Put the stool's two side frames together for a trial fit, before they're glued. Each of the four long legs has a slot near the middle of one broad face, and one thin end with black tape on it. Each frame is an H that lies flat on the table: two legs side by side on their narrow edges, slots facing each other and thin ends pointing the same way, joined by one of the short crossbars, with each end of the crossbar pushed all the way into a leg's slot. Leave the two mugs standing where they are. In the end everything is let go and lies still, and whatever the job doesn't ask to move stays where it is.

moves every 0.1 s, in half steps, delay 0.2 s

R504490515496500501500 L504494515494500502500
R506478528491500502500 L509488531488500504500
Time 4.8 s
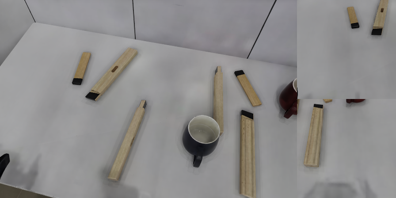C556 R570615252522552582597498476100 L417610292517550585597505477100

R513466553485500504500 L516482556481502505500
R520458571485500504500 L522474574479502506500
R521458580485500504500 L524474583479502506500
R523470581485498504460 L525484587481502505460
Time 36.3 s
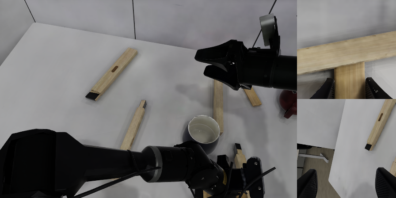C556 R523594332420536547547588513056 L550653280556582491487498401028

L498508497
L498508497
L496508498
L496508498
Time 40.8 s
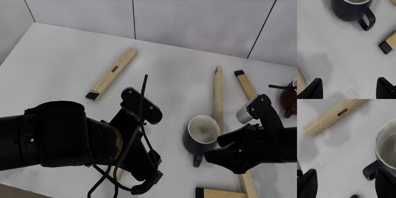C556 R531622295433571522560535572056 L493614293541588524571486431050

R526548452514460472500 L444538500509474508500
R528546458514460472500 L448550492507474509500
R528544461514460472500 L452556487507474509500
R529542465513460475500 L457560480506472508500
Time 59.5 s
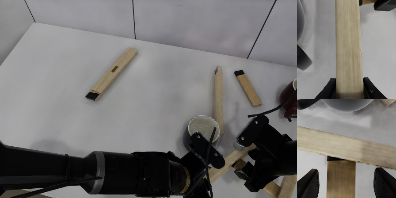C556 R553639295476594523569500572058 L527642286552584515553482417022

R499506493 L505498506
R499504493 L504498505
R499504493 L504498505
R501504494 L504498505
R501504494 L504498505
R496494495 L504498505
R496482498 L501498504
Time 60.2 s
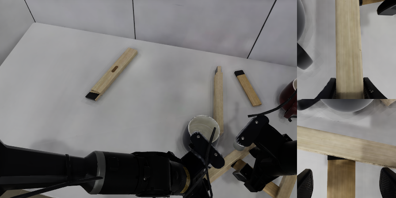C556 R553639295476594523569500572064 L527642286551584515553482417022

R495458506498500501492 L501496504
R495438514500500500492 L500498503
R509444534502508496495
R523462546499514493500 L495500504
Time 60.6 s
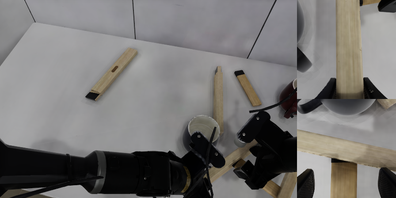C556 R552635296475594523569501572060 L528642286553584515552482417022

R538486559498520491500 L500500503
R544500567499522488500 L507500502498494501490
R536506546498516491500 L507500502498494501490
R537506547499518493500 L531494507496488501490
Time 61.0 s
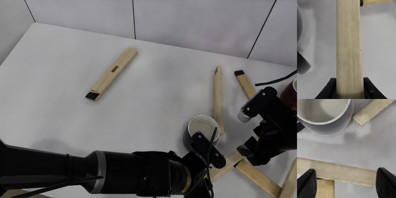C556 R554628305478594527574498567057 L529642286553583515552481417022

R540506555502518493500 L554490511496484501490
R539504553502518493500 L557488511496484501490
R539506556502518493500 L559482520505488504490
R539508556502518493500 L557476531513492507490
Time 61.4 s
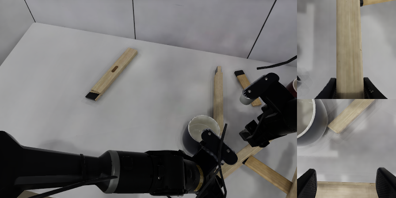C556 R558628315483594529580496560057 L537640288554583517557479420022

R537508557504518495500 L557474537517496509490
R539512566504518495500 L550476545522504516490
R540514575502520496500 L542480551529510521490
R534512557502516496500 L523488540523510520490
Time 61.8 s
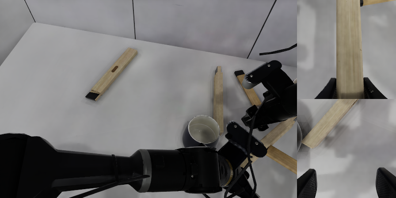C556 R562629323486594532584494553057 L547636292552582523559485420022

R531518557502518499500 L519520528516512521490
R529522564502518499500 L523548517507514522490
R524518554502514499500 L517546512503512518490
R522520554501514502500 L508560501495506514490
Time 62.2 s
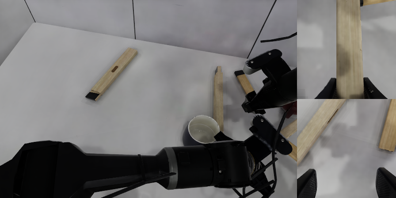C556 R565632333489594533589494546057 L554635296547583529552500415022

R519520557501514504500 L507568492489502509490
R517520555501514504500 L510562490486500505490
R518524559499514506500 L511556491490498503490
R517524561499516508500 L508544494493498501490
